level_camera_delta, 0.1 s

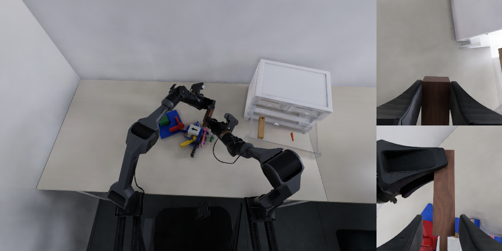R 102 851 465, -40 44 80, 62 77 -11, 35. L 105 851 548, 70 70 13, 69 -62 -37, 26. Camera 992, -1 89 46, 100 1 0

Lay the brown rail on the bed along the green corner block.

R504499490498500499501 L500500500500500500488
